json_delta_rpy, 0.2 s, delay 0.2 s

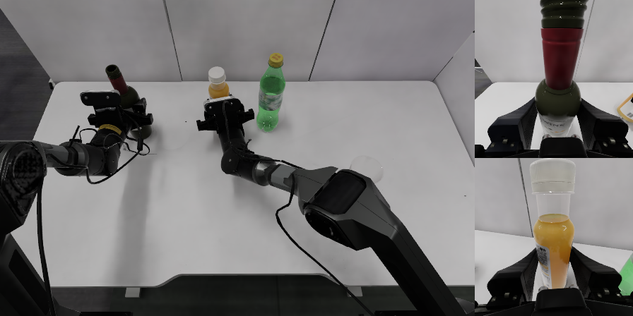R 538 85 83, 95 24 -18, 25 -97 1, 53. L 504 309 116, 94 0 -34, 0 -100 1, 61. Camera 22 36 683, 50 0 -87, 1 -100 0

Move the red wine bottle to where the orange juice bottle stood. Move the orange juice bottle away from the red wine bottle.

{"right": {"position": {"x": -7.0, "y": -5.6, "z": 15.9}, "rotation": {"roll": -0.4, "pitch": 0.4, "yaw": -0.2}, "grip": 0.13}, "left": {"position": {"x": -0.1, "y": -6.6, "z": 8.6}, "rotation": {"roll": -0.2, "pitch": 0.9, "yaw": 0.0}, "grip": 0.21}}
